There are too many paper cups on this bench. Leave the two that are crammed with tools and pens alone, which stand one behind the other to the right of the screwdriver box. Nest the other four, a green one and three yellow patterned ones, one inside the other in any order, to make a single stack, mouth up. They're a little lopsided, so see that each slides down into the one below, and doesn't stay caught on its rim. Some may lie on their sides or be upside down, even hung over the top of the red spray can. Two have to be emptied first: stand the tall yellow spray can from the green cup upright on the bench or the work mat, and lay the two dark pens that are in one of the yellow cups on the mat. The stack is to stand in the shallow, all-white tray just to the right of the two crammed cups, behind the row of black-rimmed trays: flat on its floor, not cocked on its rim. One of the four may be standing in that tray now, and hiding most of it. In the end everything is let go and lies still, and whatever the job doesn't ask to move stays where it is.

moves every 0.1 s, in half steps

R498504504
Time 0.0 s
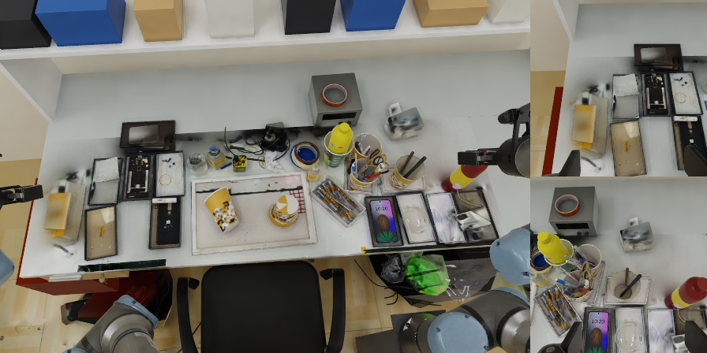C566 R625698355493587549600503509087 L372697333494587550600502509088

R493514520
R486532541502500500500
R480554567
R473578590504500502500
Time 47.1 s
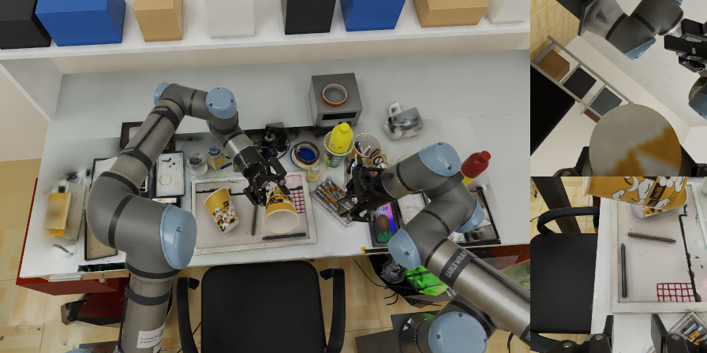C566 R556749340448585496492500600036 L516743342557497418555428542071

L502496532423478549490
L501500522450488531490
L501502514471494518490
L498502506485496509490
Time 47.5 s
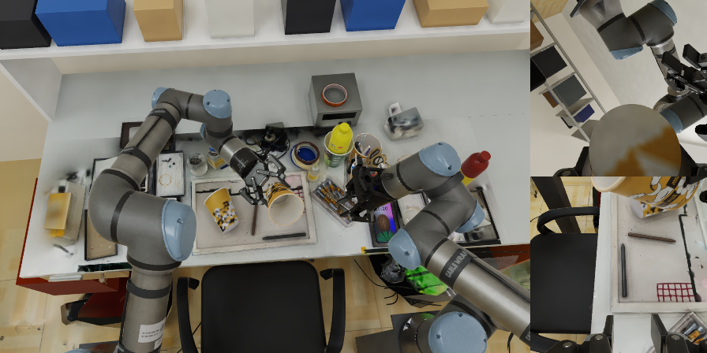C566 R556749340448585496492500600036 L516742345564486425562451561071

L498502504492498504490
L498502502
hold
hold
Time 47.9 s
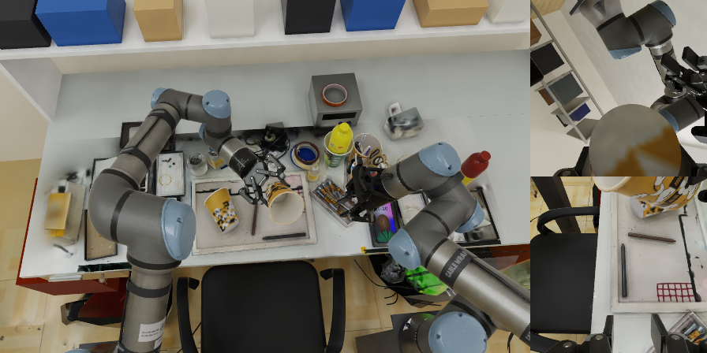C566 R556749340448585496492500600036 L516742345565485425562453563071

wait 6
R498500500
R492500498500502494500
R486500495501506486500
R476496493503512476500
R465490490506518470500
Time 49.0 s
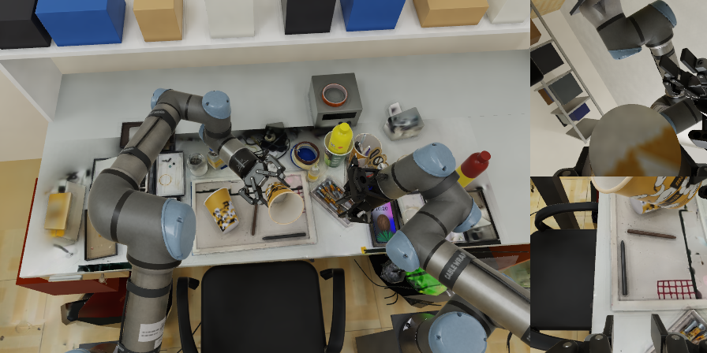C566 R555749340452588497494500600036 L516742345565485426562453563071

R457482489514524463500
R449470487520528461500
R443454487528532462500
R437436488536536468500
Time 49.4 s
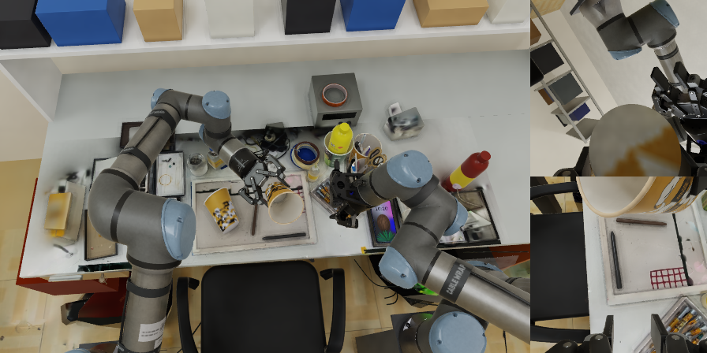C566 R549746339467594508505493600036 L516742345565485425562453563071

R431416486545538475500
R425396485551538485500
R421380483556536495500
R419368479556534505500
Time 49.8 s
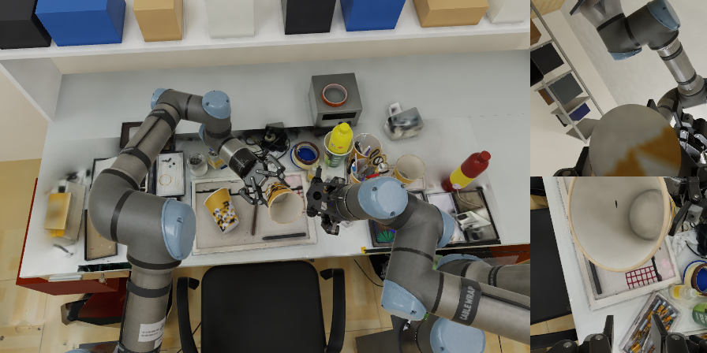C566 R540735337479593531519473594036 L516742345565485425562453563071

R418362475555530513500
R424362473551524519500
R430372472546520523500
R442388474537514522500
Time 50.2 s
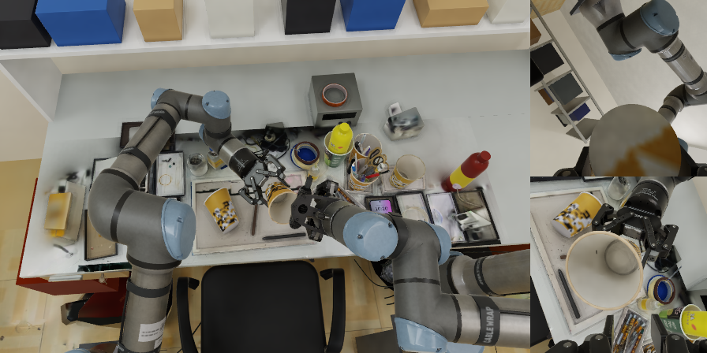C566 R531720334478582552531455584036 L516742345565485425562453563071

R457416479527510518500
R473444484517506513500
R485466491511504509500
R492482495504502506500
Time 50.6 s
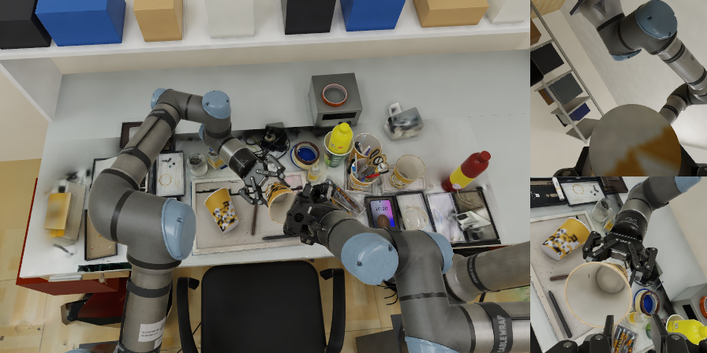C566 R527712332476576560536450578036 L516742345565485425562453563071

R496490498
R498494498
R500496500
hold
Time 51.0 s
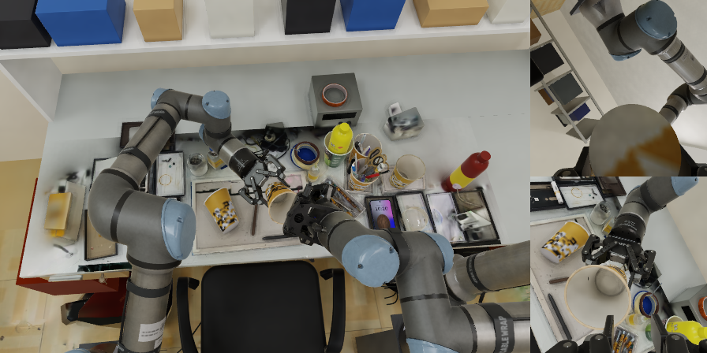C566 R527711332475575561537450578036 L516742345565485425562453563071

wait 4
R496510506
R495520514
R491528521
R491532521
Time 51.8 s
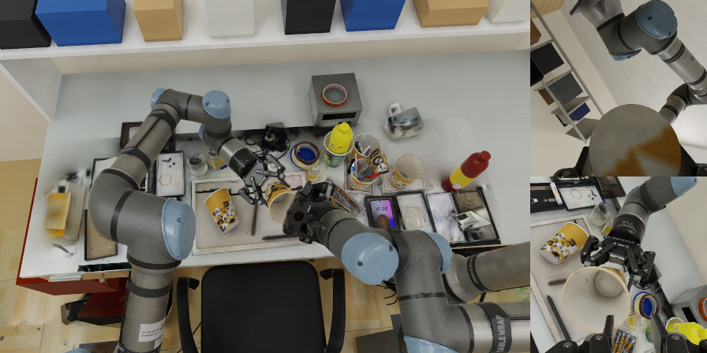C566 R526712333474575561538450578036 L516742345565485425562453563071

R491534523
R491536525
R490538527
R490540529502500498500
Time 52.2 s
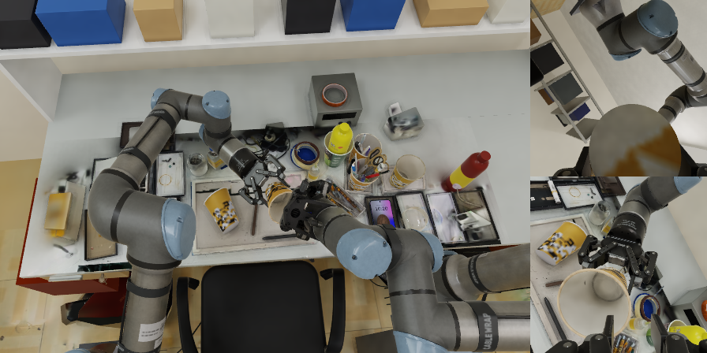C566 R525716336474575561538450578036 L516742345565485425562453563071

R490542531
R491534525
R491534525
R491536525
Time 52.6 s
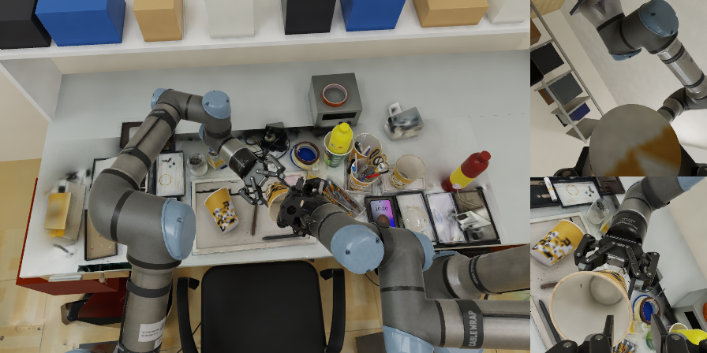C566 R524720339475575561537449577036 L516742345565485425562453563071

R490538527
R490540527
R490542529
R491534523
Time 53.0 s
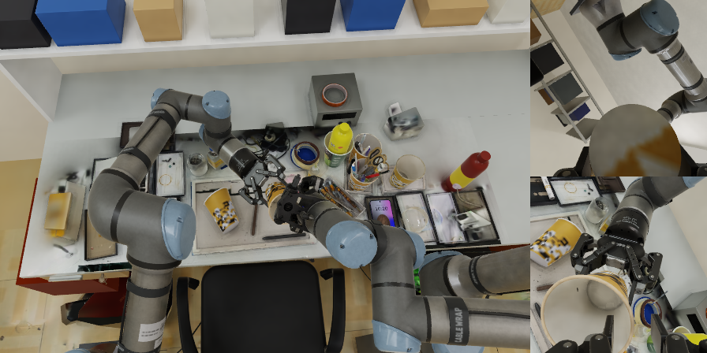C566 R522724342475575562537449577036 L516742345565485425562453563071

R495526516500498500464
R497518510500498500464
R498512506500498500464
R500508502
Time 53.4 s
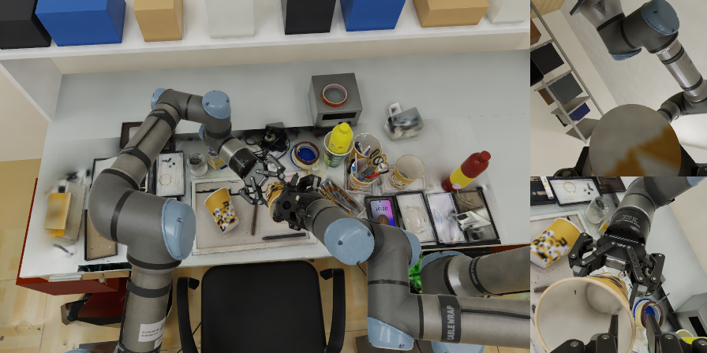C566 R522726344474575561537449578028 L516742345565485425562453563071

R500506502500500498472
R500506500500500498487
L500500498500502500517
L500498498500502500517
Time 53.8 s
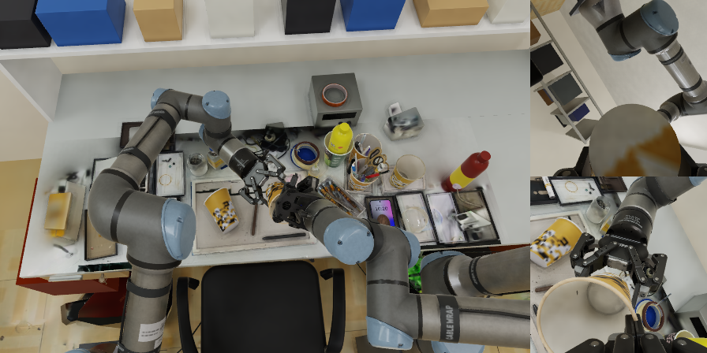C566 R522726344474575561537449578003 L516743345565485426562453563071

L500498498500502500517
L500498498500502500517
L500498498500500498517
hold
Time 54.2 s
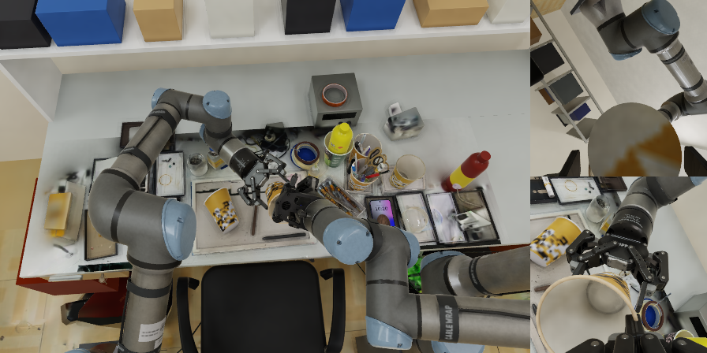C566 R522727344474575561536449578003 L516742345565485425562453563088

R521480485 L500484500
R540460467 L500466500
R567430444 L500442500
R588406426 L498420500
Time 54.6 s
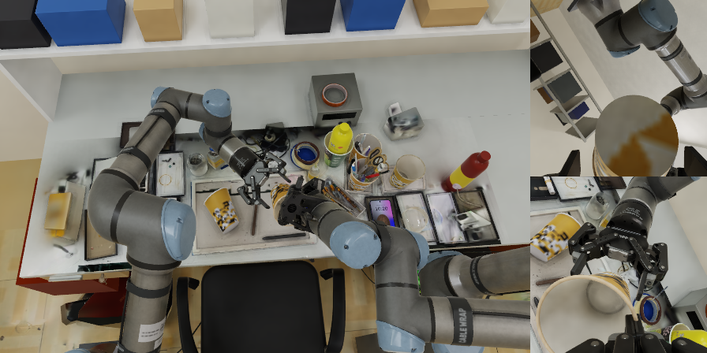C566 R525724342475575561536448578003 L516740345565485426562453563088

R572420437 L498432500
R553442455 L498450500
R532464474 L498470502
R515480487 L498484502
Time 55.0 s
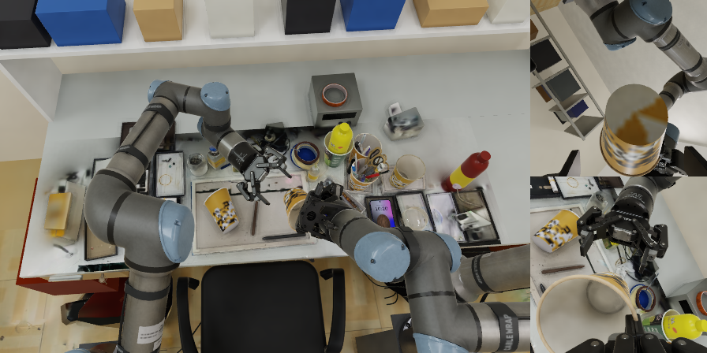C566 R533715334475575561536448578003 L516732345565485426561453563088

R508488494 L500492502
R502494498
hold
L500504500
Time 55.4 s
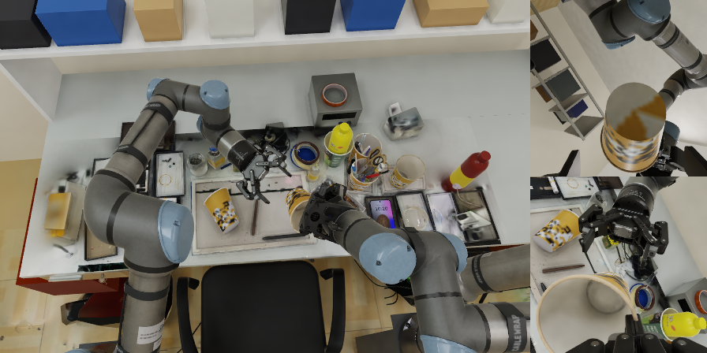C566 R534714334475575561536449578003 L516731345565485426561453563088

R496502502 L500506500
R496502502 L500506500
R498504502 L500506500
R498504502 L500504500
hold
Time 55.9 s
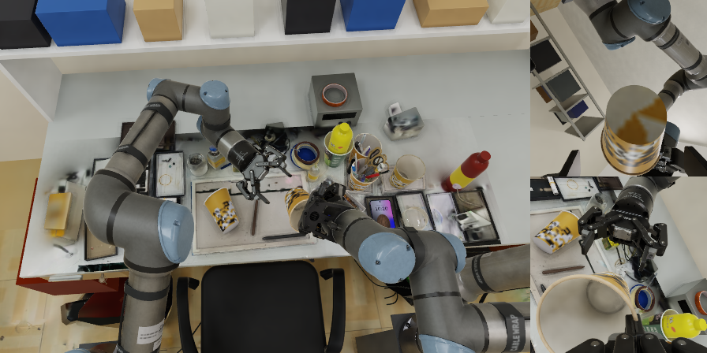C566 R534714334474575561537449578003 L516731345565485426561453563088

hold
hold
hold
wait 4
R509482491498506502497
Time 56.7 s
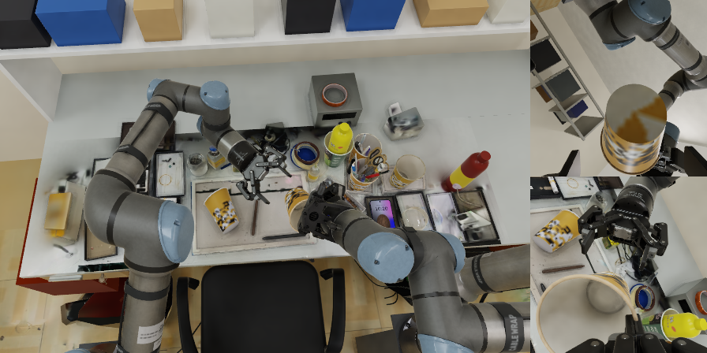C566 R534714334475575561536449578003 L516732345565485426561453563088

R517466485496512506497
R527442476495520508497
R536424470493526510497
R530436474493522508497
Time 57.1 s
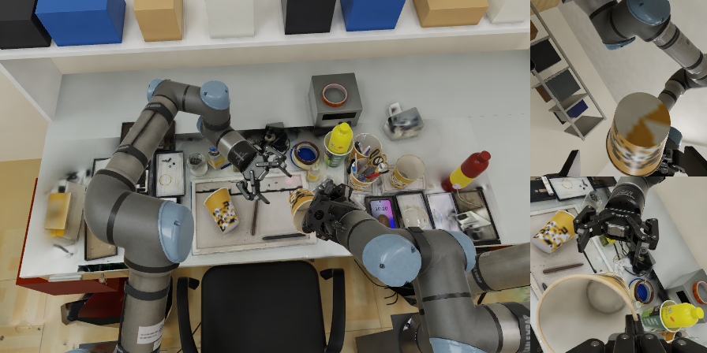C566 R536710332477575561542451576003 L516732345565485426561453563088

R523452483494516506497
R513470489496510504497
R506482496
R502490498
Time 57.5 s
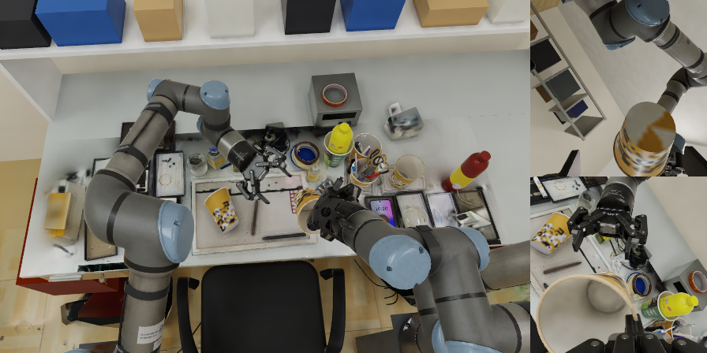C566 R539705330479576561548454574003 L516732345565485426561453563088

R500494498
hold
hold
hold
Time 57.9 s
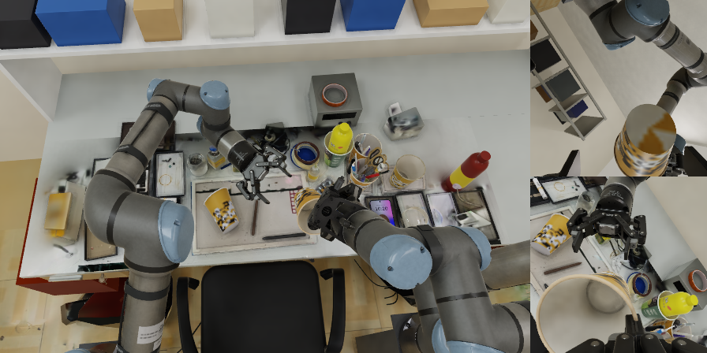C566 R539704330479576561549454574003 L516732345565485426561453563088

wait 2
R502504504
R509508511496508502497
R522518527492518502497
R537528542486532505497
R554540559480546507497
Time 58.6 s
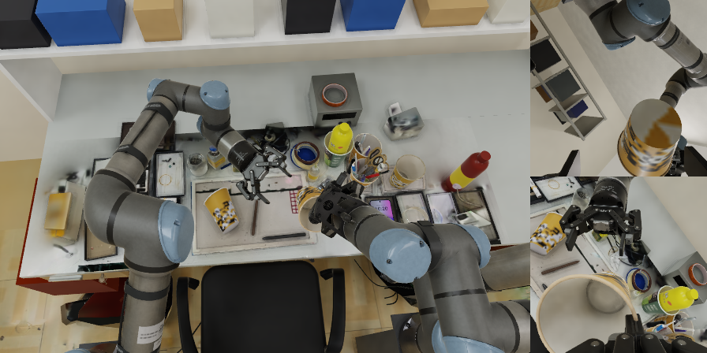C566 R541706332482578560554457572003 L516732345565485426561453563088

R571550574475560512497
R588558587469572516497
R602566598465584518497
R619572605463594522497
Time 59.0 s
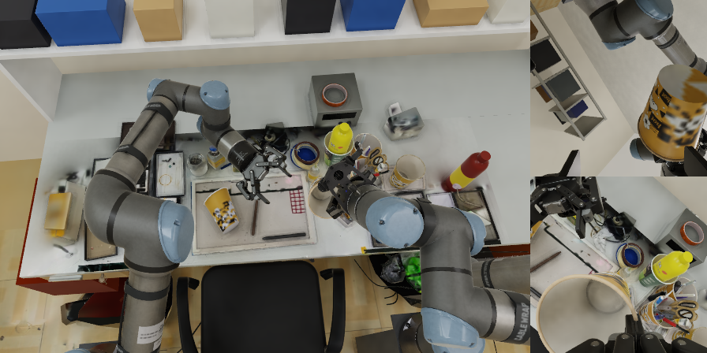C566 R551712342493584554575469559003 L516732345565485426561453563088

R633576610462602526497
R647580611460610531497
R659580610460614533497
R669580608462618536497
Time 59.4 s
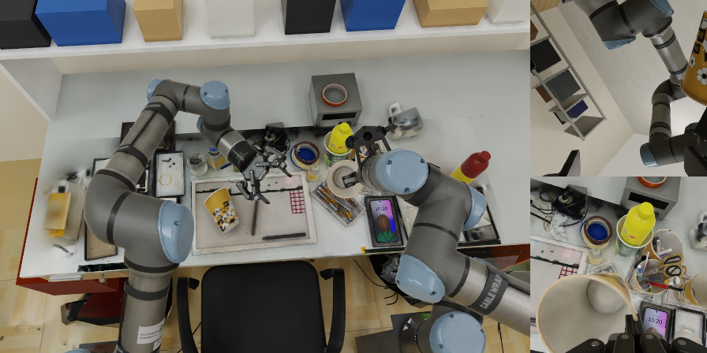C566 R568722355504592539596486524003 L516732345565485426561453563088

R679580601464622538497
R686576595466622540497
R690574586468620540497
R691568576472618540497
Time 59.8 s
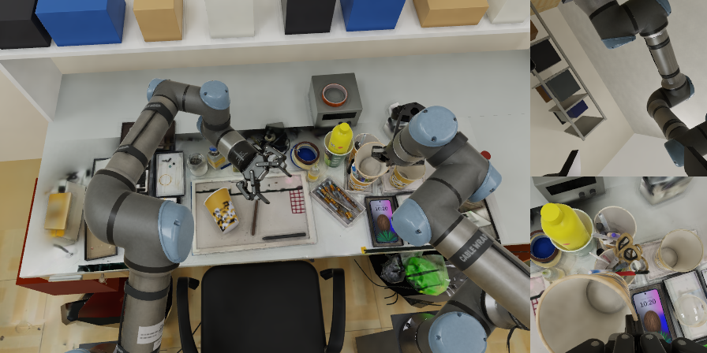C566 R589731367504597523597502474003 L516732345565485426561453563088

R688562567474612540497
R682556555478606537497
R671550546482596535497
R655544537486586533497
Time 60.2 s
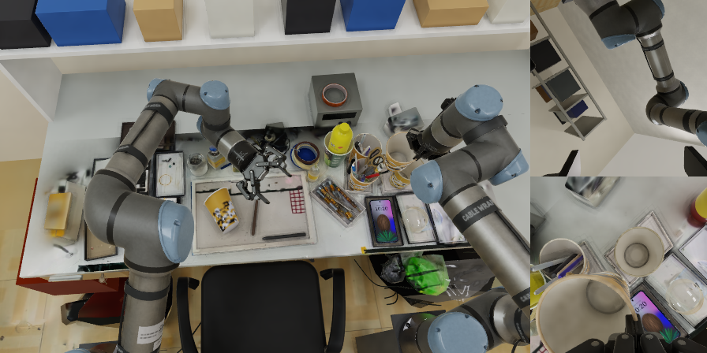C566 R611738374496599513575511435003 L516732345565485426561453563088

R636536526488574527497
R611528519491558523497
R581520511493542516497
R553514507497528510497
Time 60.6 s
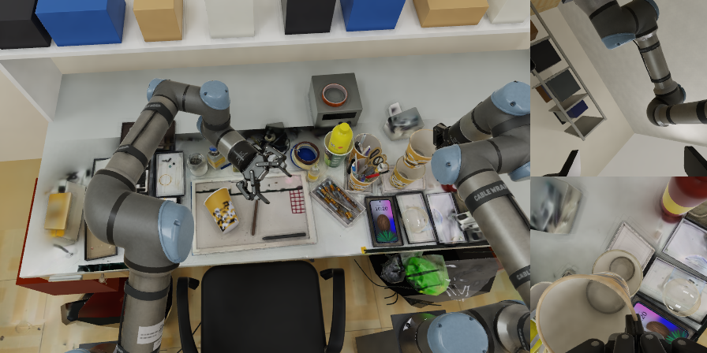C566 R625742377490599511554515417003 L516732345565485426561453563088

R530508504498516506497
R516504503498508504497
R508504502
R504502500
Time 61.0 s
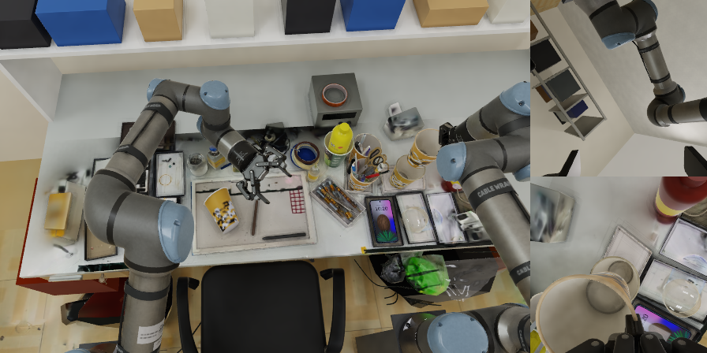C566 R628742377488599511550515415003 L516732345565485426561453563088

hold
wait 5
R496506500500512498497
R494510498500522498497
R490522497500532498497
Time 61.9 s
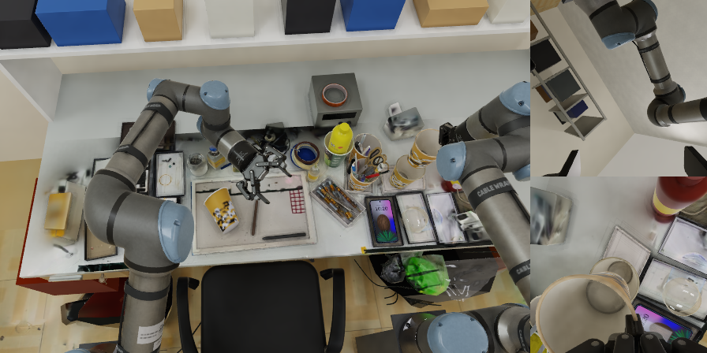C566 R628743377488599510546515412003 L516732345565485426561453563088

R490532495500536498497
R488536495500536498497
R490540497502528498497
R492544496502520498497
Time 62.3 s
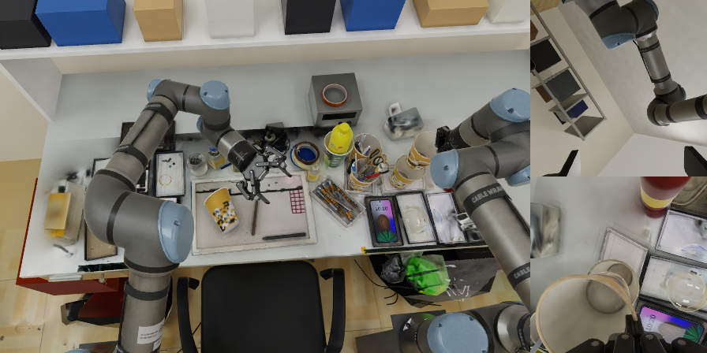C566 R626747377491599512534514407003 L516732345565485426561453563088

R494546498502510500497
R496548498
R496548500
R496550500
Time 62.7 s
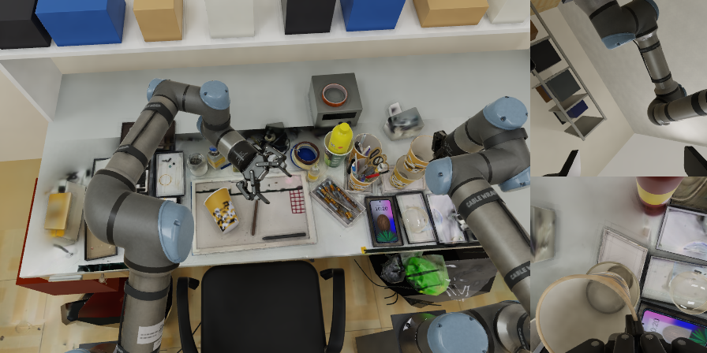C566 R626753377491599513530515406003 L516732345565485426561453563088

R496550500
R496552498
R496542498
R496542498
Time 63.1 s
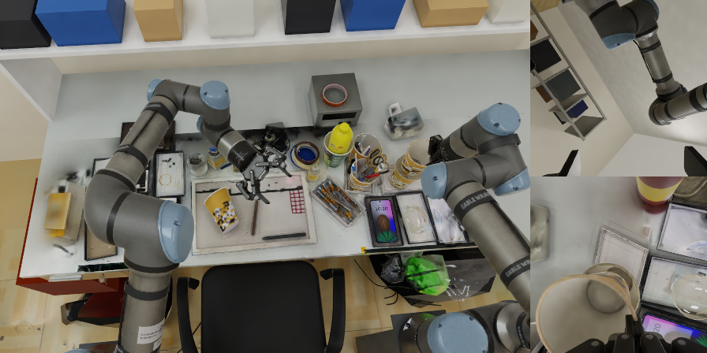C566 R625758377491599513530515406003 L516732345565485426561453563088

R496542498
R496544500
R496548500
R498550500
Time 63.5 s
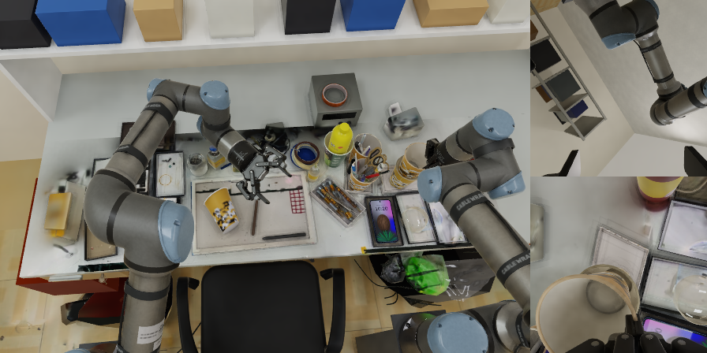C566 R625763377491599513530515406003 L516732345565485426561453563088

R498550500
R498552498
R496548498
R496544498
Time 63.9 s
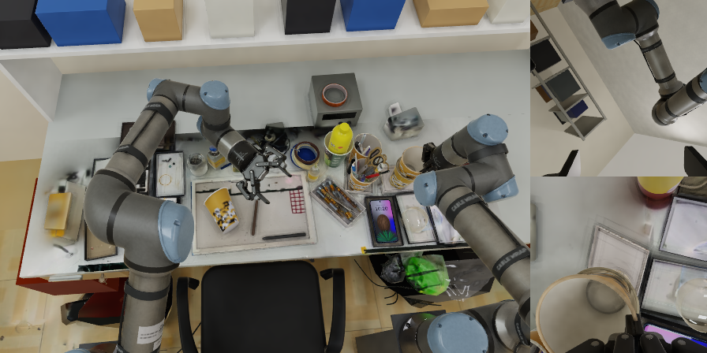C566 R625769377491599513530515406003 L516732345565485426561453563088

R496538498
R498528500500502500517
R498520500500502500517
R500512500500502500517
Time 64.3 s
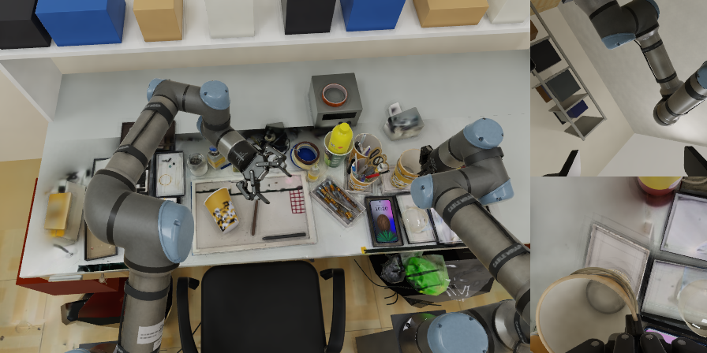C566 R625773377491599513530515406005 L516732345565485426561453563088

R500508500500500500517
R500504498500500498512
hold
R502482496
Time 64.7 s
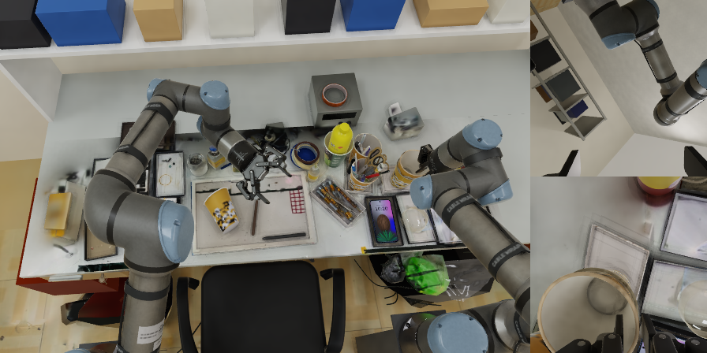C566 R625773377492599513530515406020 L516732345565485426561453563088

R504460494
R504430494500500500516
R504402496500500500516
R502386496500500502516
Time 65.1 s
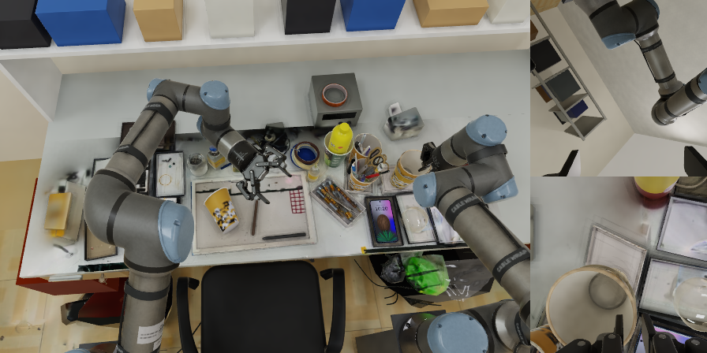C566 R625767376492599512530514406023 L516732345565485426561453563088

R502376498500500502516
R502402498500500502509
R502430500
R500458500
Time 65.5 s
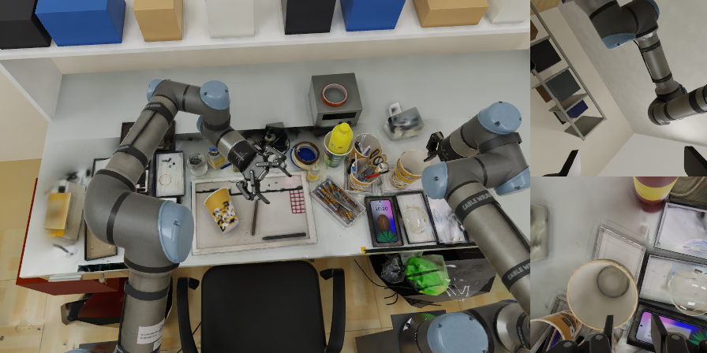C566 R625755376492599512530514406036 L516732345565485426561453563088

R500476500
R500486500
R500492500
R500494500
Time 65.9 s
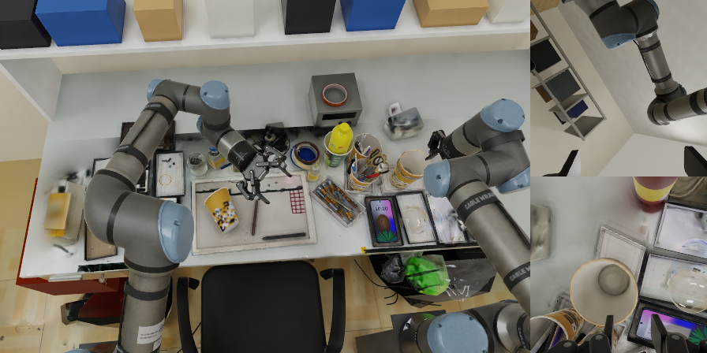C566 R625753376491599512530514406036 L516732345565485426561453563088

hold
hold
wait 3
L500502498500502502500
L497504490502504502500
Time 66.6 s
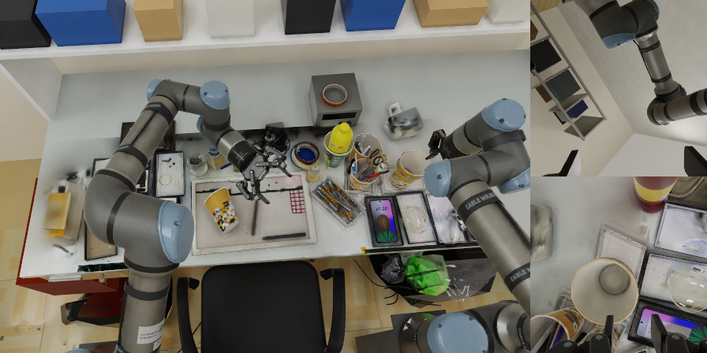C566 R625753376491599512530515406036 L516732345565485426562453563088

L493508480504508504500
L486512469508514505500
L481520455510520507500
L472528444515524511500
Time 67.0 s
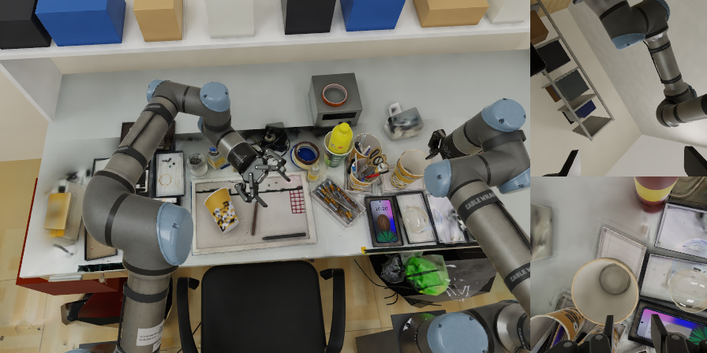C566 R625753376491599513530515406036 L514733342561488422566453559088

L466536434519530515500
L460546428523534519500
L453558423527536522500
L447568423532538528500
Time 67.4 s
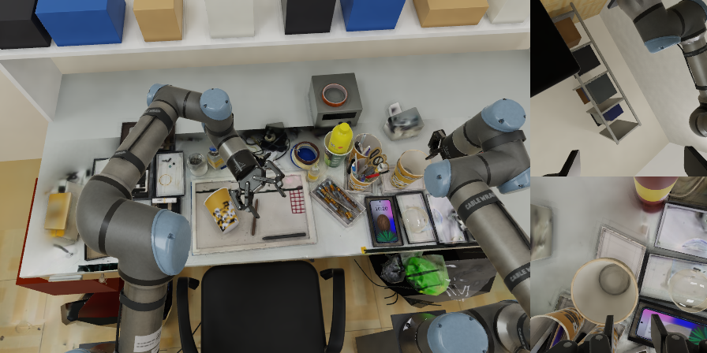C566 R625753376491599512530515406036 L510738334551500414576453545088

L441580425536538534500
L438590432543538539500
L434600440549534543500
L433606452555532547500
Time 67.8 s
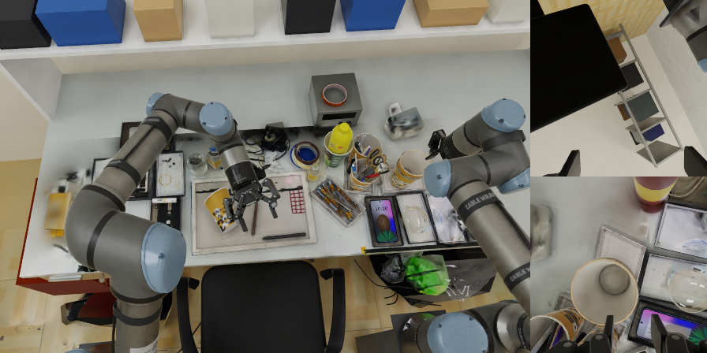C566 R625753376491599512530514406036 L502749325535521409588460524088

L432610466559526550500
L431612482565520554500
L432610498570514556500
L435606514576506555500
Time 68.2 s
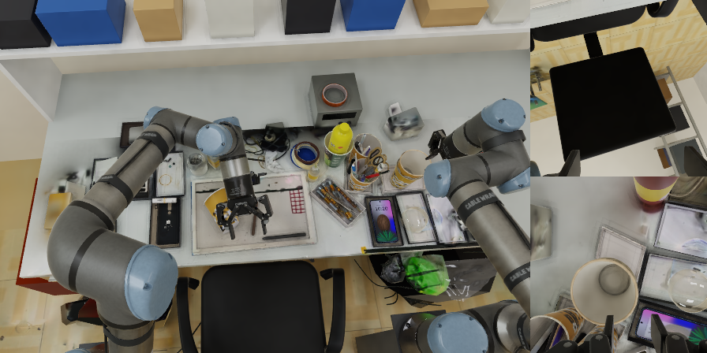C566 R625753376491599512530514406036 L495760322520547414596474508088

L438598530578500555500
L443586544581492551500
L447572555583484549500
L452558565585478545500
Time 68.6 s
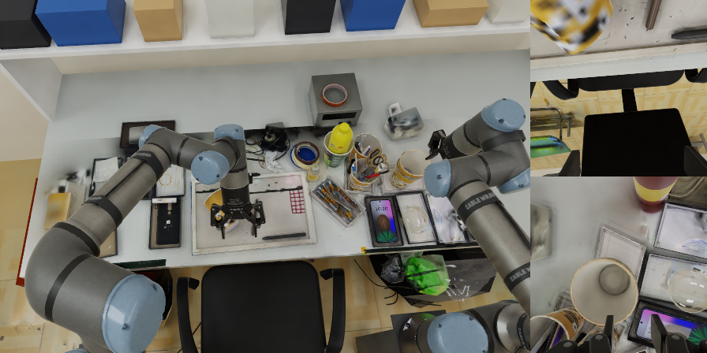C566 R625753376491599512530514406036 L486773326505578437600497504088

L456542571585472539500
L460526573582468533500
L464512572580466527500
L466498570575464521500
